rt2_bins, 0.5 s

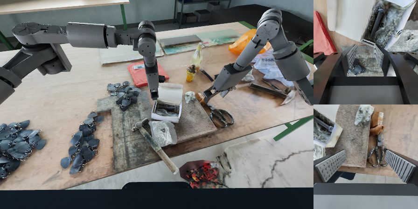R 482 -266 154, 16 7 -98, 38 -93 0, 81. L 526 12 143, 18 -4 -98, -97 -15 -17, 41. Base. Head 0 50. Camera 61 0 621, 64 0 -77, -1 -100 0

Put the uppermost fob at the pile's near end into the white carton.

0 128 128 128 128 128 128 0 134 153 140 128 130 157 104 128 128 128 128 128
